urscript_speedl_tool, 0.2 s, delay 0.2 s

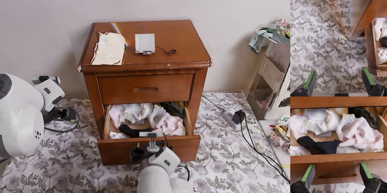R 13 691 469, -2 48 87, 100 -2 3, 86. L -315 571 492, -2 87 49, 100 0 5, 86. Camera 942, -1 68 73, 100 1 0

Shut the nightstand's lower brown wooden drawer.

speedl(in_tool([0.051, -0.001, 0.092, 0.02, 0.00, 0.00]), a=5) # right
rq_move(1) # right
speedl(in_tool([0.000, 0.000, 0.000, 0.00, 0.00, 0.00]), a=5) # left
rq_move(0) # left
